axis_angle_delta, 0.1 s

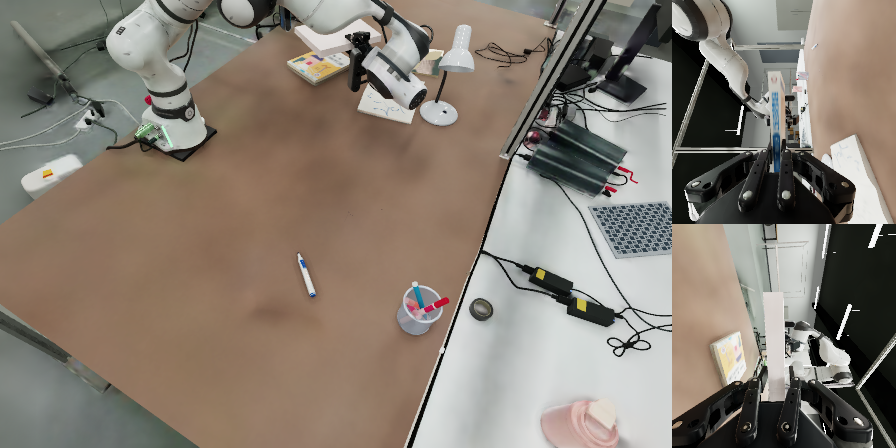R 374 -94 255, -88 48 0, 0 1 100, 39. L 255 -30 255, 88 -48 0, 0 0 -100, 16. Camera 861 -1163 862, -24 54 -80, 88 47 6

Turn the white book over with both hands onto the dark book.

right position: 0.2 -0.1 0.1; rotation: 1.00 -0.07 -0.02 0.6; gripper: 5.8
left position: 0.0 0.0 0.0; gripper: 0.0
